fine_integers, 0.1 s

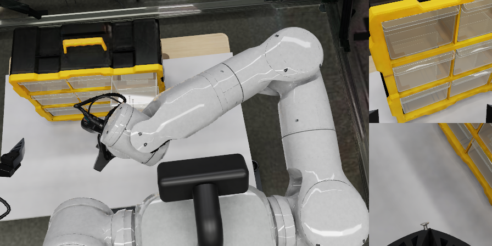R 231 183 325, 29 37 -89, 84 -53 5, 1. L 258 418 330, 76 -30 -58, -37 -93 0, 80. Camera -34 34 1136, 34 -3 -94, -10 -99 0
23080,18280,32550,-25158,-14077,-6538,138,25820,41848,33049,25983,-5057,13409,8000

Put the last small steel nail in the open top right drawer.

23216,18157,32531,-25218,-14020,-6494,0,25820,41848,33049,25983,-5057,13409,8000
